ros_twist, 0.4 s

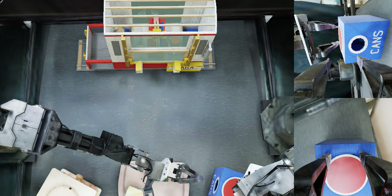R -211 -274 122, -15 -35 -92, -93 36 1, 48. L -159 -128 123, -36 -93 -13, 4 12 -99, 48. Camera -147 20 976, 26 -1 -96, -2 -100 0

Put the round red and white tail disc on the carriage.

right_twist: {linear: {x: 0.009, y: 0.023, z: -0.001}, angular: {x: 0.00, y: 0.00, z: 0.00}}
right_gripper: {position: 0.048}
left_twist: {linear: {x: 0.000, y: 0.000, z: -0.001}, angular: {x: 0.00, y: 0.00, z: 0.00}}
left_gripper: {position: 0.048}
